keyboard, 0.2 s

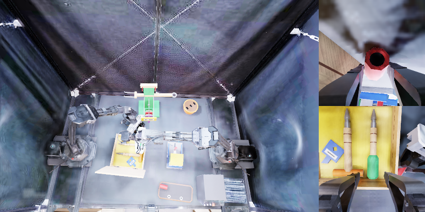R -69 1116 263, -19 98 2, 8 -1 100, 43. L -55 1209 355, 40 80 -45, 49 23 84, 25. Camera 1229, 5 91 42, 100 -5 0

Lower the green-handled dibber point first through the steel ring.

R> a4 f20 L> a13 r4 w10 i2 l1 x24
